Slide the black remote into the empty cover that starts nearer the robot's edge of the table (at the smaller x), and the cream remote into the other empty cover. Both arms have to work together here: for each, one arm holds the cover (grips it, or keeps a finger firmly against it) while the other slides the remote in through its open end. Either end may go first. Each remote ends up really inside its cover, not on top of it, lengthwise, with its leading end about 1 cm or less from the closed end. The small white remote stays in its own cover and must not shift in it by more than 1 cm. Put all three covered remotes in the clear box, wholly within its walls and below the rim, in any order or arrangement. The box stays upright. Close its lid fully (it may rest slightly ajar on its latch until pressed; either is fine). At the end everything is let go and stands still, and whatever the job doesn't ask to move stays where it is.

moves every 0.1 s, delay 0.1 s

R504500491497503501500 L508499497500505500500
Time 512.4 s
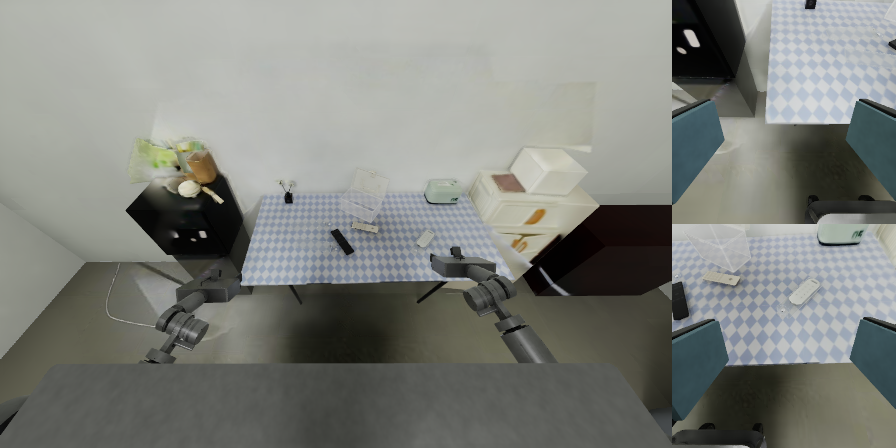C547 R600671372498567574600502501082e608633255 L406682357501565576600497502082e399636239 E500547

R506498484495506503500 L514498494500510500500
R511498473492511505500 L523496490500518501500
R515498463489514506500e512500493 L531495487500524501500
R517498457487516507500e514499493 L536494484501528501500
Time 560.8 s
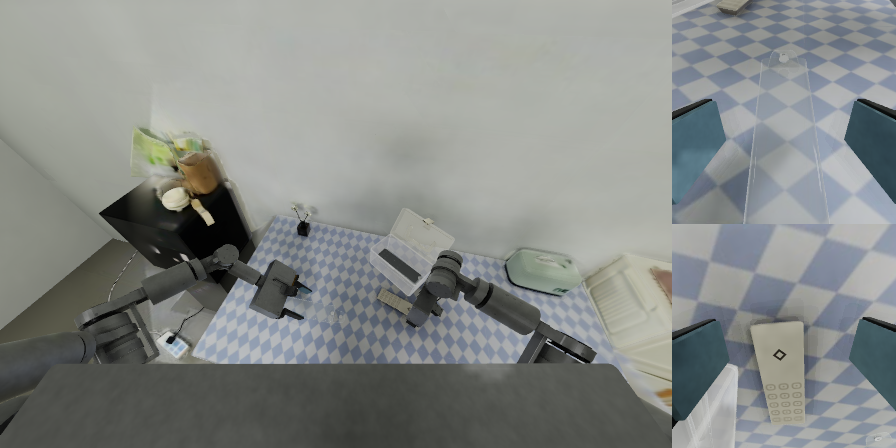C547 R565684323500600500440499420082e610622280 L476683329575564484479500402080e388615291 E500547

R500512500 L502513500
R500511500 L501510500
R500511499 L500507500
R500509499 L500503500
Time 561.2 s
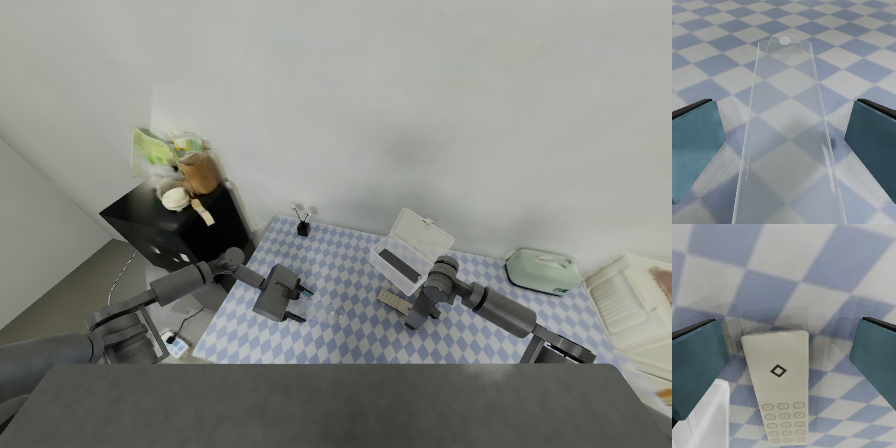C547 R565689323500600500440499420082e609623278 L477688329575564484479500402080e392616291 E500547

R500506500
R500503500500500500460 L500501500500500500464
R500501500500500500460 L500501500500500500464
R500500500500500500463 L500500500500500500478
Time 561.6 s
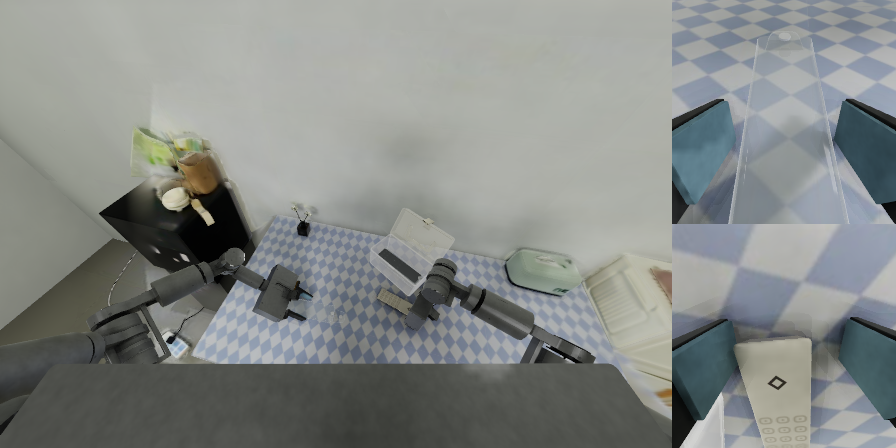C547 R565691323500600499440499420058e609623278 L477688329575564484479500402061e392616291 E500547

R500500500500500500481 L500500500500500500490
R500500500500500500487 L500500500500500500491
R500500500500500500487 L500500500500500500491
R500500500500500500487
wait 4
R500496500
R500491500
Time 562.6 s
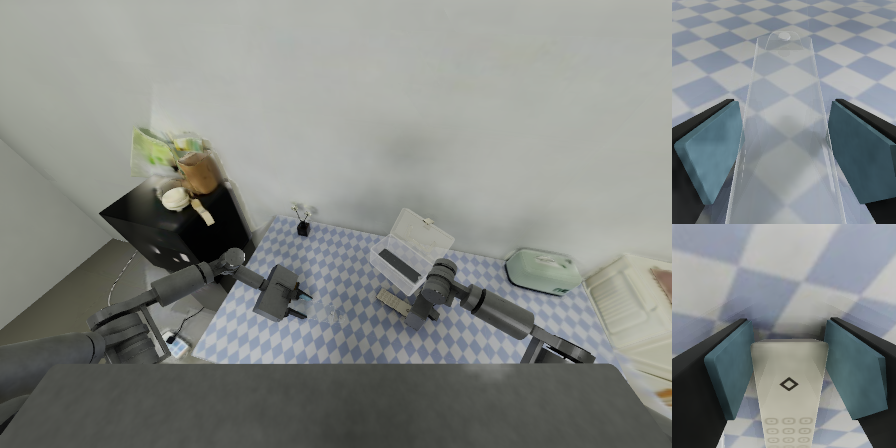C547 R565691323500600499440499420043e609623278 L477688329575564484479500402054e392616291 E500547

R500485499500498500490 L503498499
R500482499500497500490 L505496498
R501485497500493500490 L513496496500499500490
R502488494500489500490 L521496493500498500490
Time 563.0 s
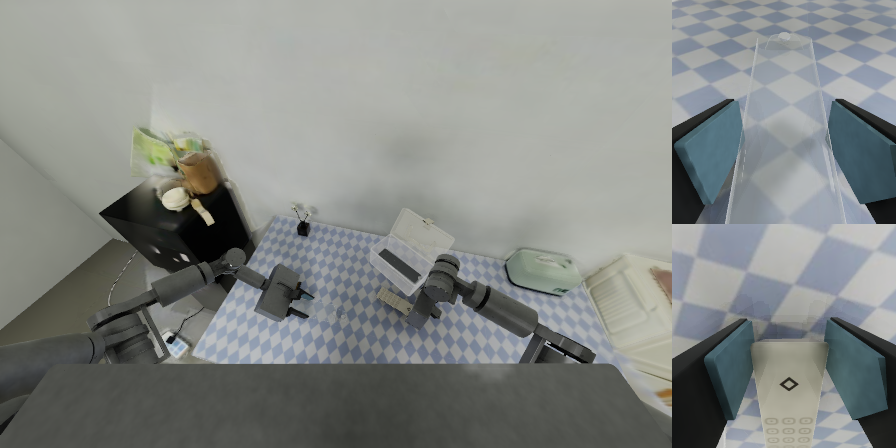C547 R565685322500600499444499417043e610622279 L479687329575564485480500402054e393616291 E500547

R503493491500486500490 L530498489500497500490
R503498490500484500490 L536500487500497500490e518516486
R504499489500483500490 L537501486500497500490e523517484
R504499489500482500490 L536500488500497499490
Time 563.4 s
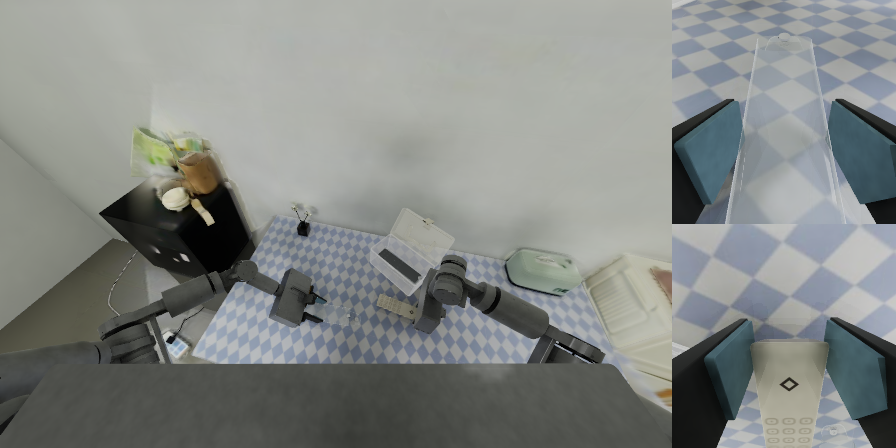C547 R566682319500600500463500407043e613621279 L491686325575565488485500401054e397620288 E500547

R502502490500484500490 L525502490500498499490
R501505491500486500490e503504493 L517503493
R500509494500490500490e499505493 L508505496e511508490
R497513495500494500490 L502505499e509507490
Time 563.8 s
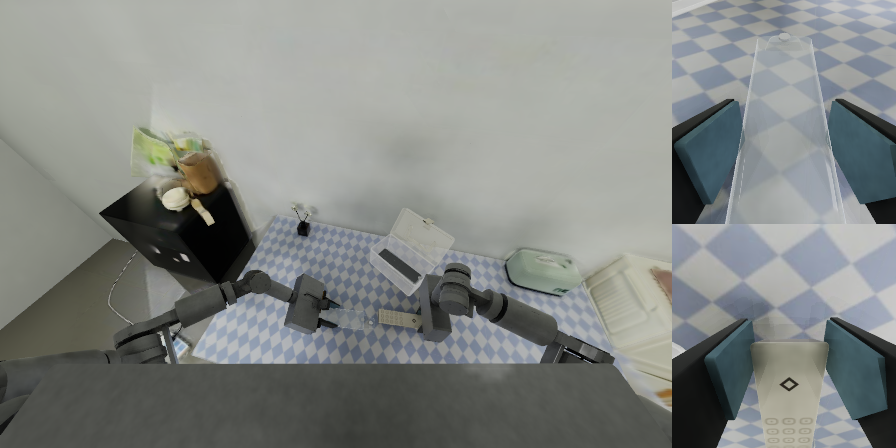C547 R567684314500600499485499401043e616622277 L501687321576564491487501401054e403623284 E500547

R495515498500497499490 L499504500
R494515499 L499503500
R493510500 L499502499
R493507500
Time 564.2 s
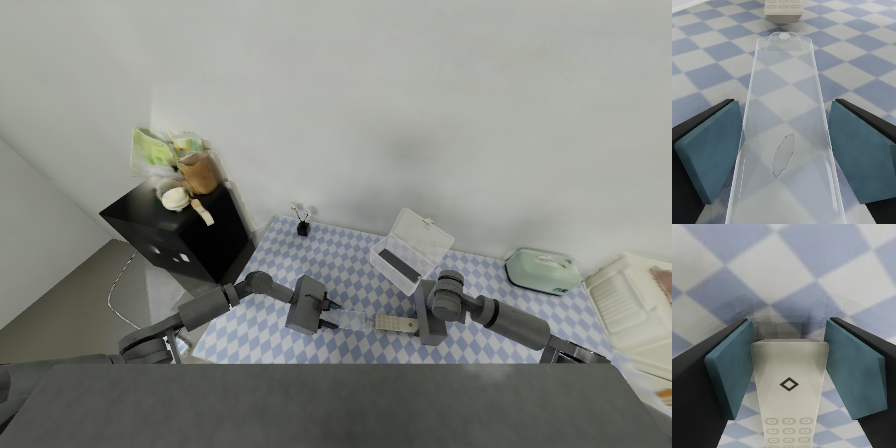C547 R565689314501600499489499401043e614623276 L501688321577564491488500401054e406625282 E500547

R491504501
R491501501
R493500501
R495500501
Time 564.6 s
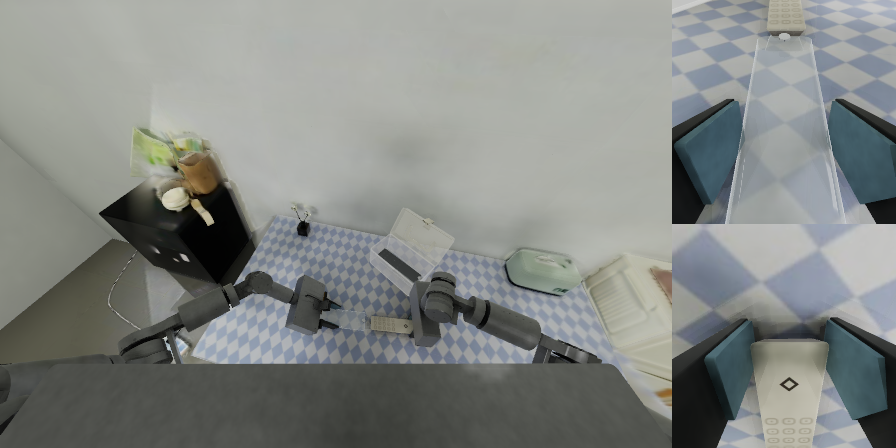C547 R562691314501600499489499401043e611624276 L501688321577564491488500401054e406625282 E500547

R497500500
hold
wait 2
R498500501
R497500502
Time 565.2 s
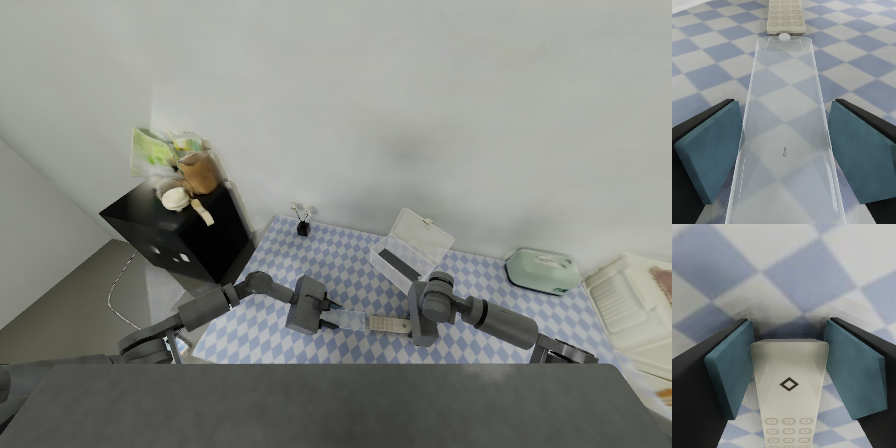C547 R561691314501600499489499401043e610623277 L501688321577564491488500401054e406625282 E500547

R495500502
R493499502
R491499501
R489500501
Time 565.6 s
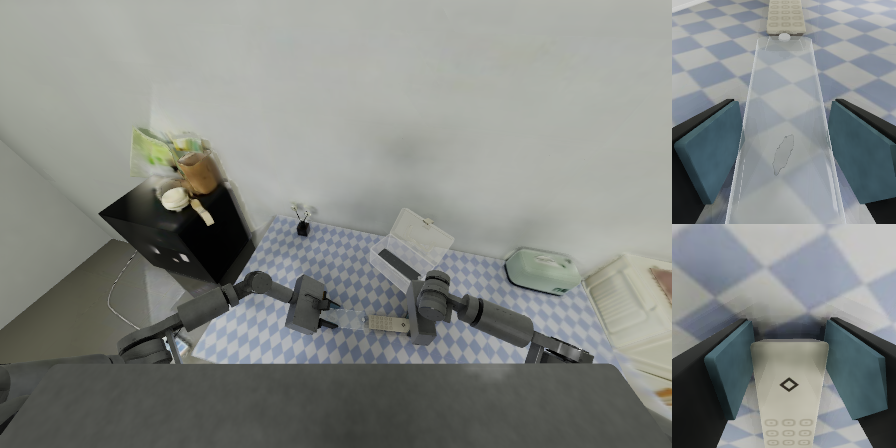C547 R560691315503600499489499401043e608623277 L501688322577564491489500401054e405625282 E500547

R490500501
R493500501
R496500501
R498500500
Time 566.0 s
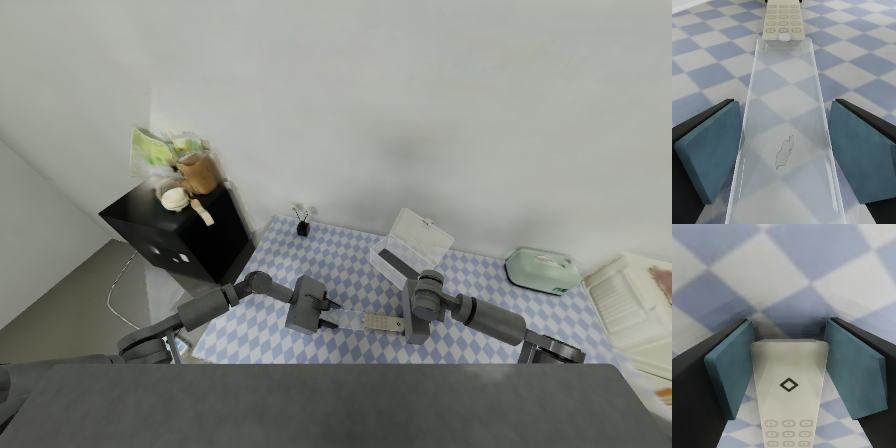C547 R556691315502600499489499401044e605623278 L501688322577564491488500401054e405625282 E500547

hold
hold
R494500501
R488500502
R480500503
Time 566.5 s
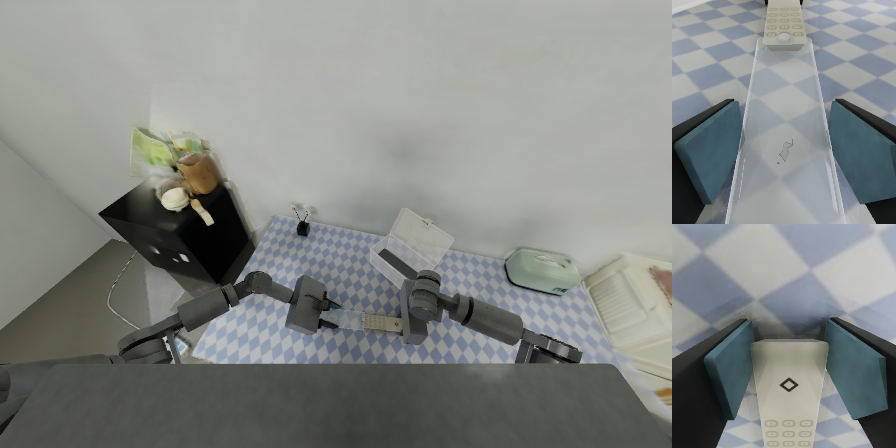C547 R554691315502600499489499401044e603623279 L501688321577564491488500401054e405625282 E500547

R474500503
R470499503
R469499504
R469499504
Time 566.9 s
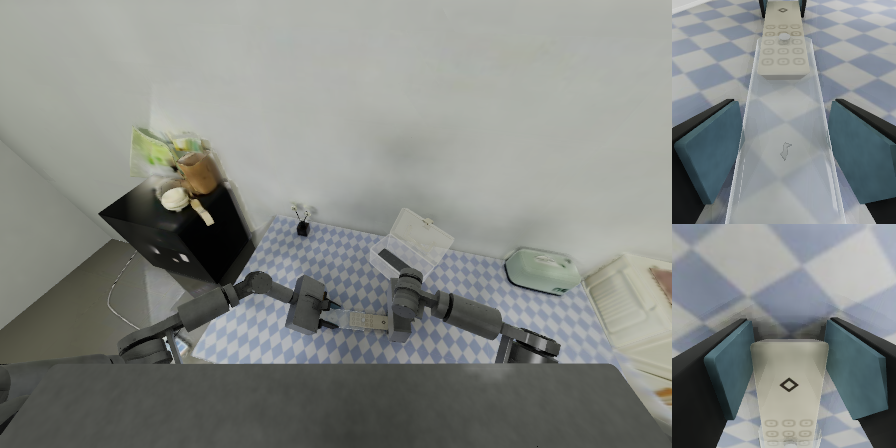C547 R543691317501600499489499401044e594622281 L501688321577564491488500401054e405625282 E500547

R470499503
R476499502
R481499502
R488500501500500500523
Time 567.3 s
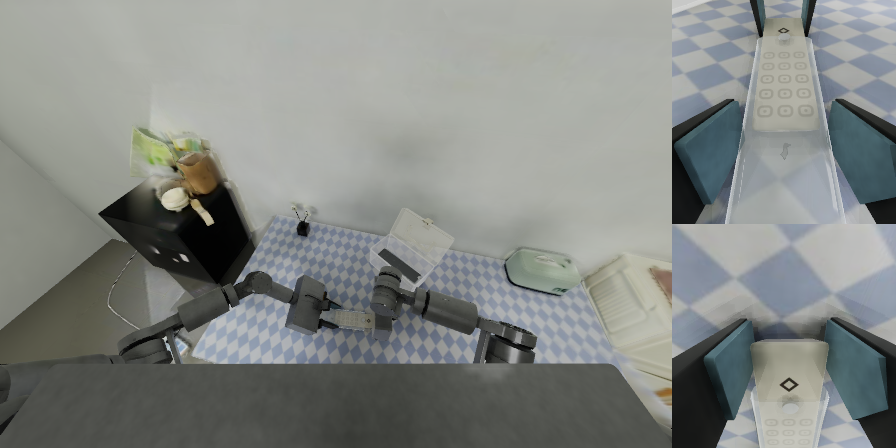C547 R532691318501600499489499401044e585619283 L501688321577564491488500401054e405625282 E500547

R493500501500500501523
R497500500500500500513
hold
R501498500
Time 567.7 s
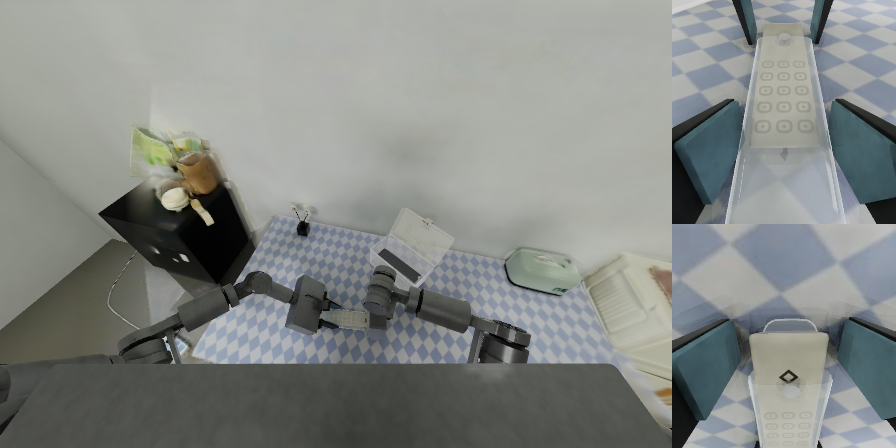C547 R529691318500600499489499401065e582618284 L501688321577564491488500401054e405625282 E500547

R503497500
R510491499e513497507 L500499501
R518484499500500499500e519496509 L500498500
R526477500500500497508 L500492500500499498490e498503495
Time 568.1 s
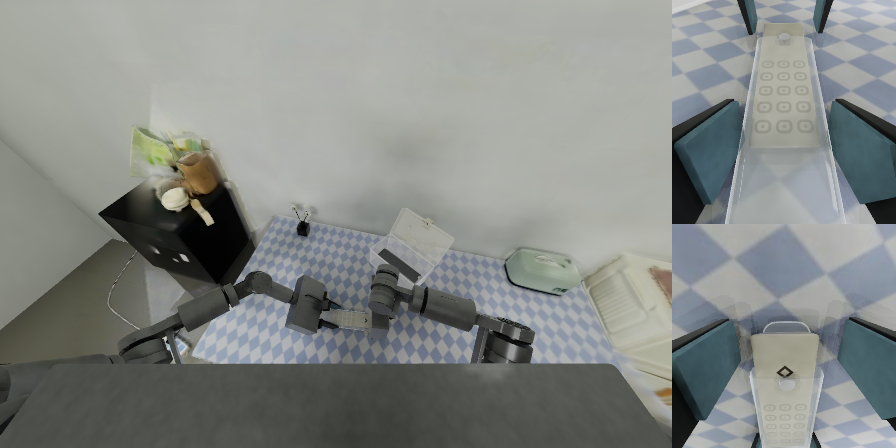C547 R532687317501600499489499401065e585618285 L501688321577564491488500401054e405625282 E500547

R528472498500501497508 L500487500499499496490e497503495
R522473499500501498506 L501481501499500491490
R514476499 L501476501499500487490
R507478500 L500473501497499482490
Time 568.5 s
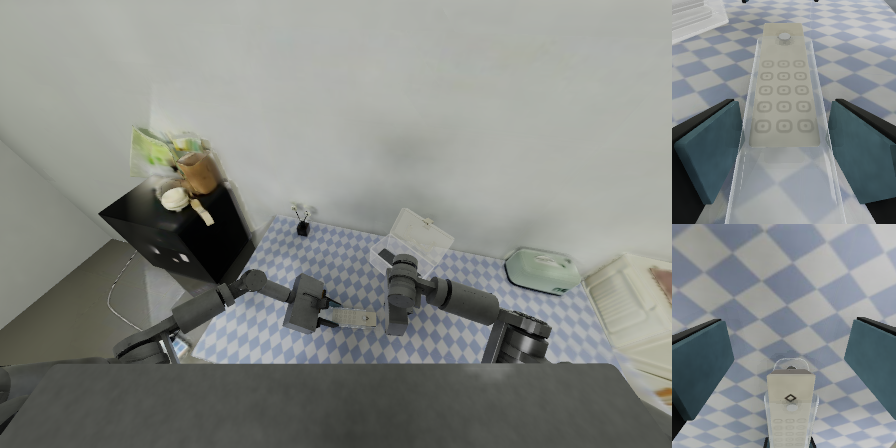C547 R542677317505600499489499401075e592617288 L502682321582556490487501401054e404626280 E500547

R502480501 L500471501497500478490
R500481501500500500506 L500472502497499478490
R499483501500500500506 L501472502497499478490
R499487501 L501479502498499483490
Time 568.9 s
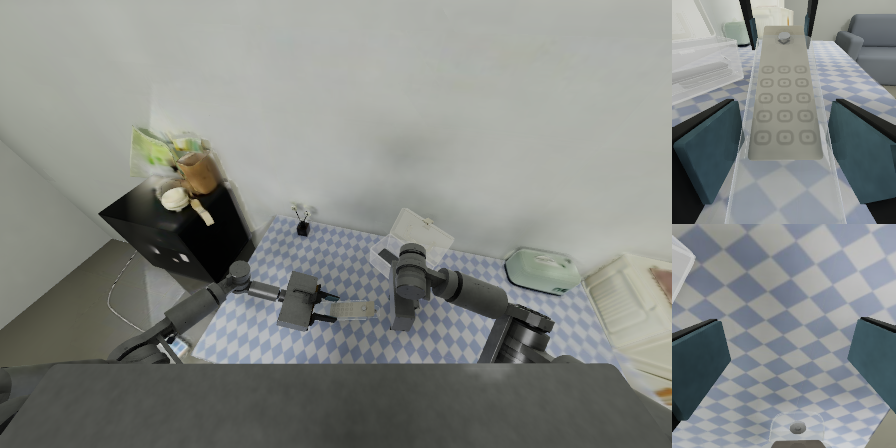C547 R544668317505600498489499401080e593615290 L501670320595527488487501401054e403627278 E500547

R500491500 L501485502498499488490
R500496500 L501491501499500494490
L501497502
L500499501500500501490
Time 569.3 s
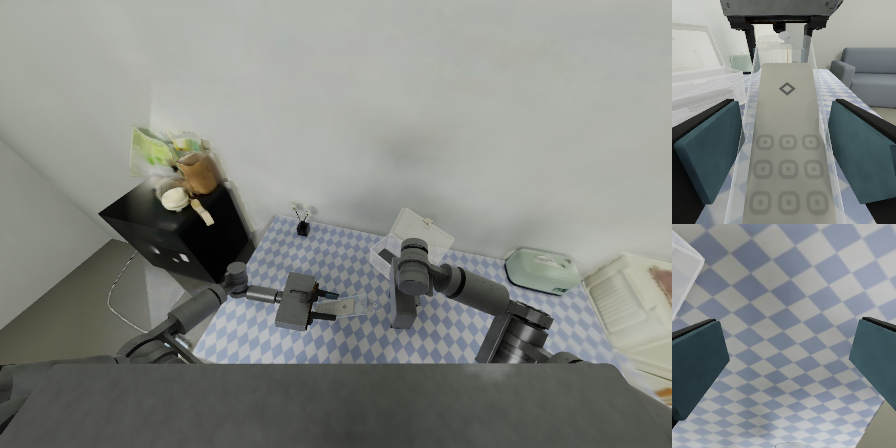C547 R544665317505600499489499401081e593614291 L501665320598513488488500401054e406626279 E500547

L501499501500500503490
R494501501 L503500500501500508490
R489502501 L504501499502500513490
R481502502 L505501498503500517490
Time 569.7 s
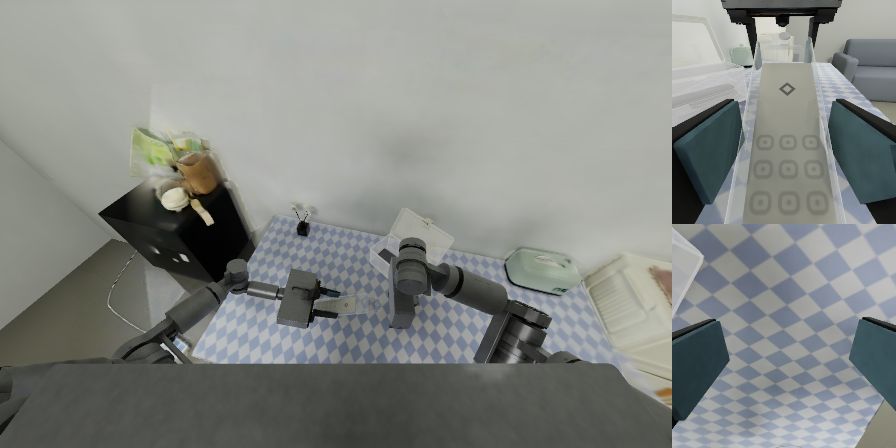C547 R542665317505600498488499401081e591613291 L503665321597522488488500401055e404627279 E500547

R475503502 L506501498503500520490
R471504503 L506500498503501520490
R470504503e476487506 L506499498503501519490
R471503503e477486507 L505499499502501514490
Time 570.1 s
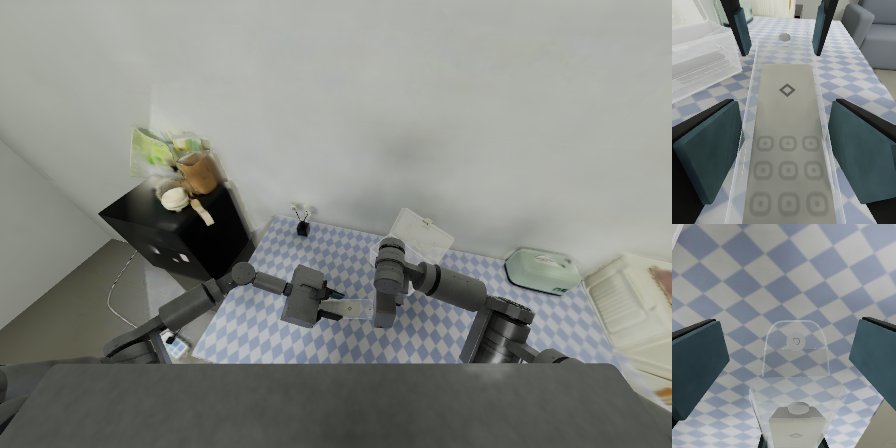C547 R529667318505600498488499401081e581610293 L505666320584553490489499401055e400625282 E500547

R473503504 L504499500502501510490
R478502502 L503499501501500505490
R484502501 L502498500e509505494
R492501501 Le507506492
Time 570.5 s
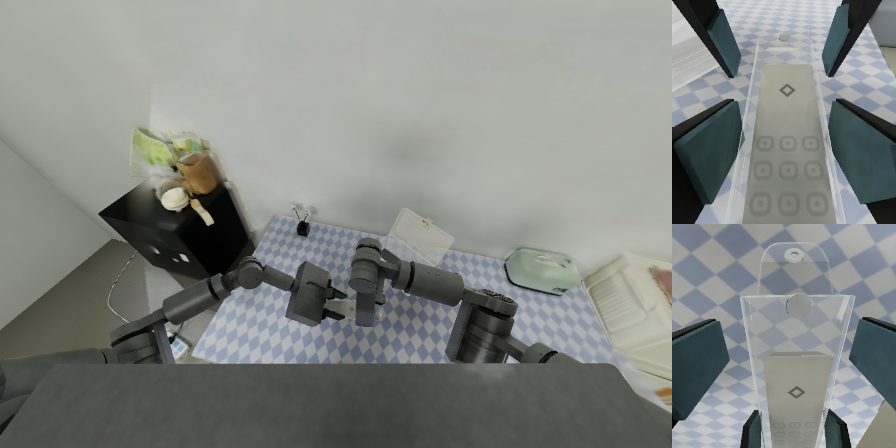C547 R521668319505600498488499401081e574606294 L506666320579561490488500401055e401623285 E500547

R498500500e500495504
Re502496504
hold
hold
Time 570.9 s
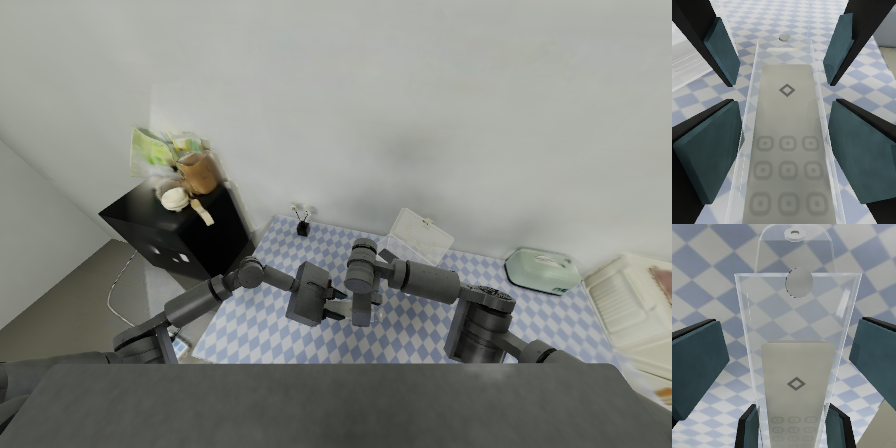C547 R519668319505600498489499401081e573604294 L506666320579560490488500401055e403624283 E500547

hold
R500500499500500500491
R500500499500500500491
R500500499500500500485
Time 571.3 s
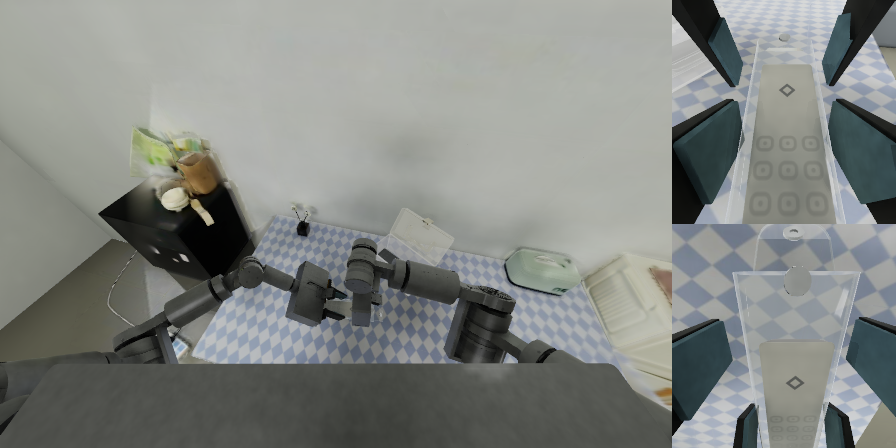C547 R519668319505600498489499401076e573604295 L506666320579560490488500401055e403624283 E500547

R500501499500500500488
R500501499500500500477e503496504
R501500499500500500481e503496505
R501499501501500500490
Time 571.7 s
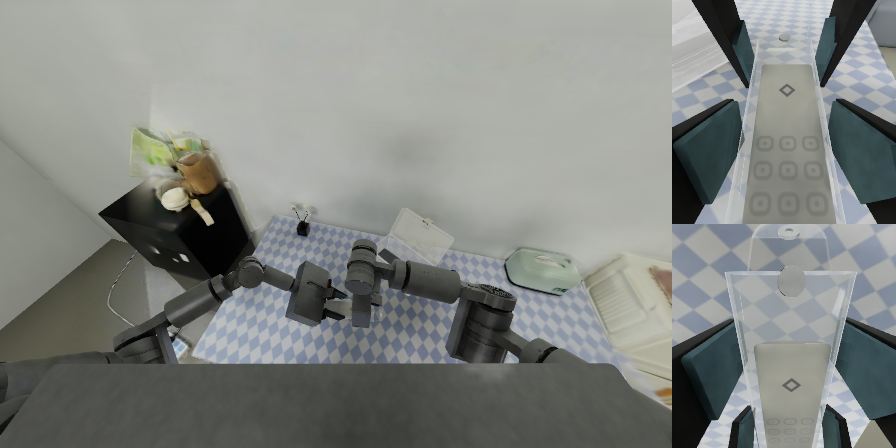C547 R519668318505600498488499401055e573604295 L506666320579560490488500401055e403624284 E500547

R500501499500500500491
R500501499500500500491
R500500500500499500491
hold
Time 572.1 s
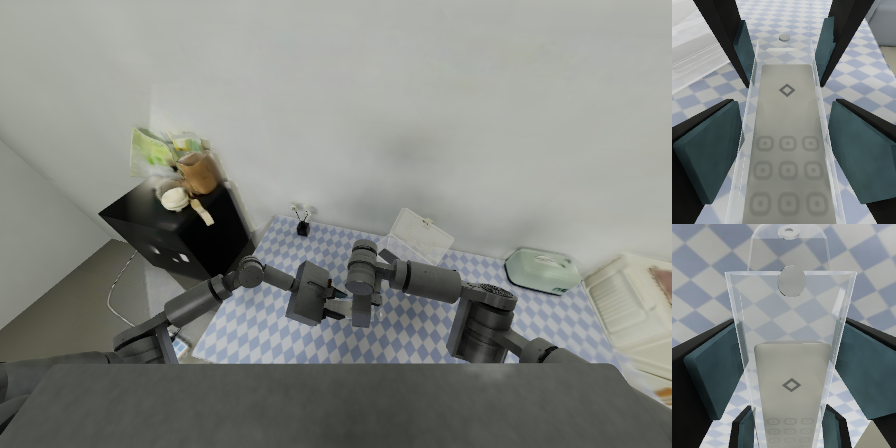C547 R519668318505600498488499401055e573604295 L506666320579560490488500401055e403624284 E500547

hold
hold
hold
L499499500
L499498500
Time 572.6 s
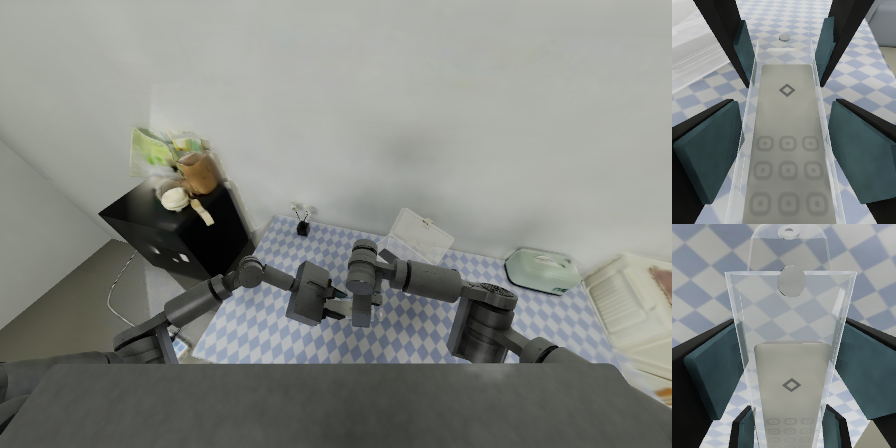C547 R519668318504600498488499401055e573604296 L506666320579560490488500401055e402624284 E500547

L496494500500500500522
L493489500500500500522
R501500501 L489485502500500500516
R503499502500502500490e504495505 L486483502500500500505e492500498
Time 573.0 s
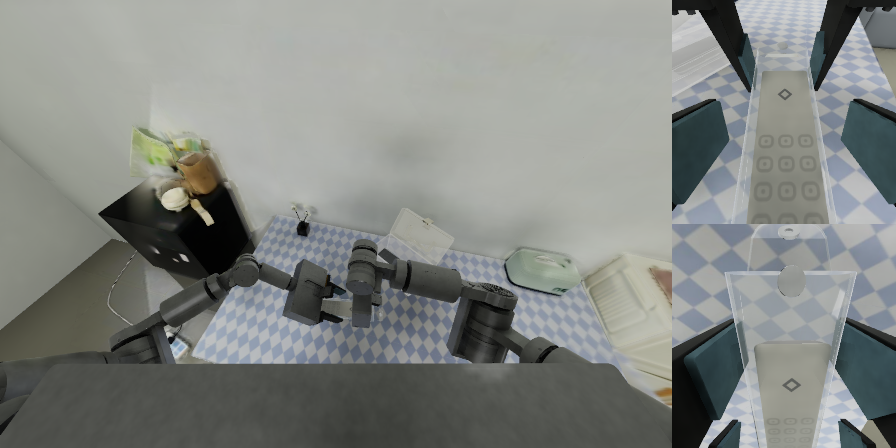C547 R519668318504600498490499401055e574603296 L504663320579560490488499401077e401624284 E500547

R508497507501504499490e508494507 L482485503e489501497
R513495512502504499490 L480486503
R519494516503507498490 L478491503
R525493521503510497490 L477495503
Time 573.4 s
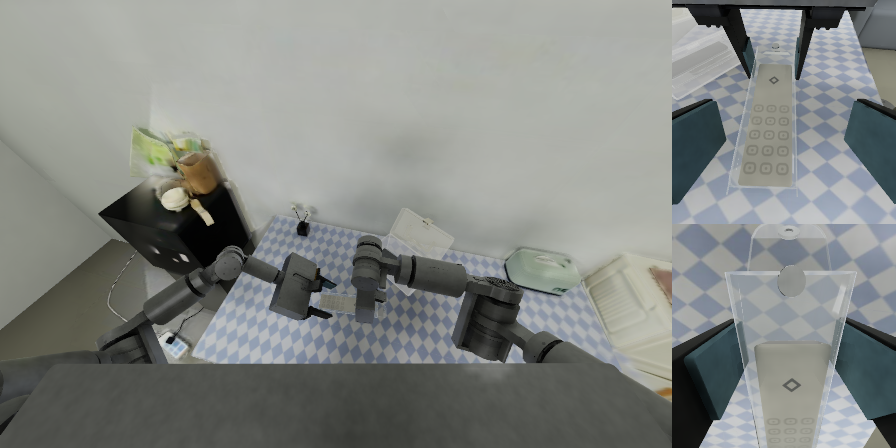C547 R524667322506600500484501401055e577602298 L496656321579560490488499401080e395623283 E500547

R530491526504513497490 L477497503
R534491528505515496490 L477499503
R536492529505517495490 L476497503
R536491530506518495490 L474495503
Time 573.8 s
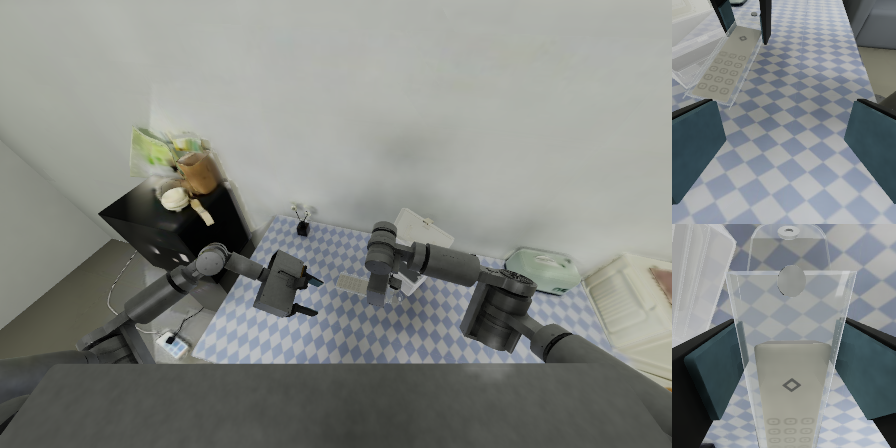C547 R537663333512599504465508407055e583600301 L487655322579560490488499401080e388622283 E500547

R535492530506517496490 L476494503
R534493529505516496490e507499502 L478494503
R532495527505515497490e507502500 L481494503
R529498524505513499490 L484493503
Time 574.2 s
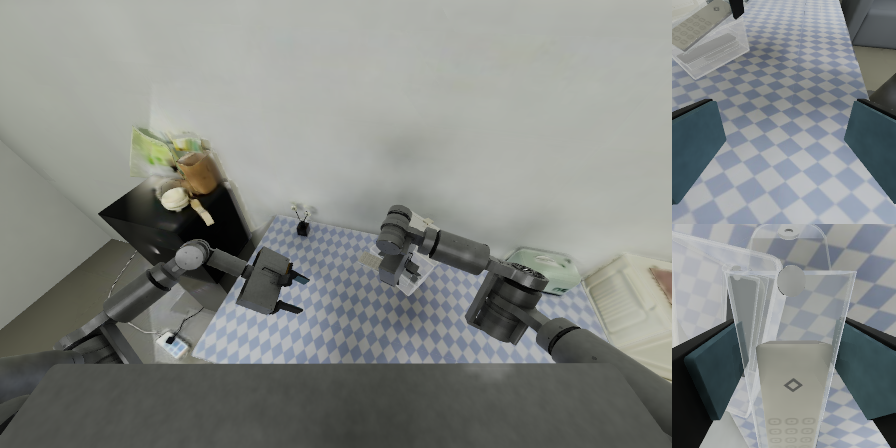C547 R552660346521597509443519420055e588598303 L477653323579560490488499401080e381620282 E500547

R528500522506511500490 L491496502
R527501521506509500490 L497499501
R522502518504507501490
R518502515504506501490
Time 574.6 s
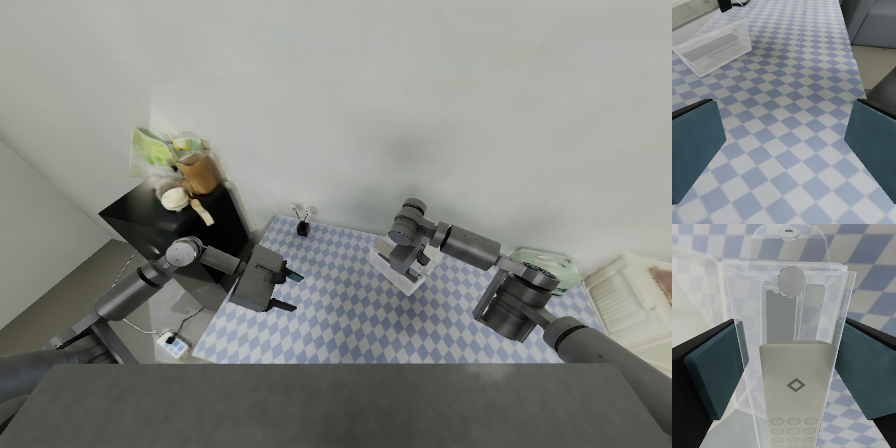C547 R564660355522597513431525432055e593599303 L474651323579560490488499401080e378619282 E500547

R514501511503504501490e504507496
R510501508502503501490e501508496
R504502502
hold
